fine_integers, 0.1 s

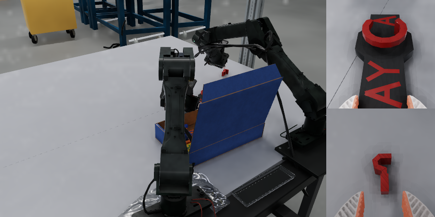R 556 -397 65, 21 -67 -71, -96 -28 -3, 32. L 411 -118 16, 29 -86 -42, -95 -31 -1, 39. Camera -404 589 625, 71 -48 -51, -56 -83 0
55622,-39689,6486,20322,-15471,8650,3184,41063,-11804,1646,17945,-13090,11575,3941

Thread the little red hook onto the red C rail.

55384,-39496,4947,20262,-15295,8405,3116,41063,-11804,1646,17940,-13080,11568,2888
